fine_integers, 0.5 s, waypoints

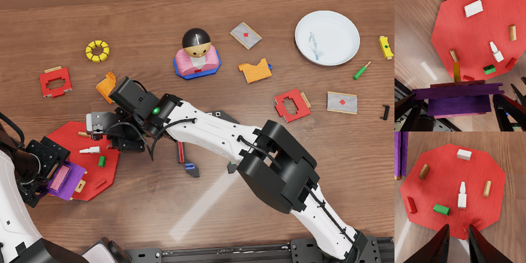R 285 262 74, -6 70 -71, 100 9 0, 23. L 196 367 142, 7 -8 -99, 83 -54 10, 80. Camera 30 52 850, 33 0 -94, -6 -100 -2
28528,26178,7393,-16711,-18328,-6929,2317,19602,36659,14201,26735,14430,451,7988

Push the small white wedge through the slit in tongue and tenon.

28813,26811,6531,-16837,-18291,-6933,2318,20033,38699,20020,29128,12097,3854,4022
